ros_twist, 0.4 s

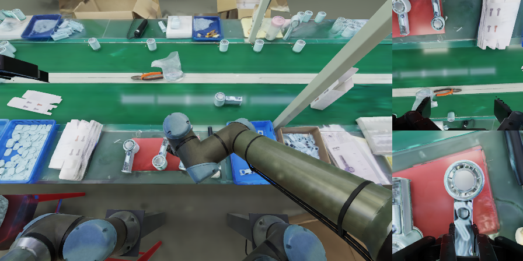R 300 62 76, 0 0 -100, -21 -98 0, 24. L 379 417 475, 49 -1 -87, 4 100 1, 88. Camera 108 4 760, 43 1 -90, 3 -100 0

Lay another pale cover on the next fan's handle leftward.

right_twist: {linear: {x: 0.002, y: 0.001, z: -0.009}, angular: {x: 0.00, y: 0.00, z: 0.00}}
right_gripper: {position: 0.000}
left_twist: {linear: {x: 0.000, y: 0.000, z: 0.000}, angular: {x: 0.00, y: 0.00, z: 0.00}}
left_gripper: {position: 0.088}
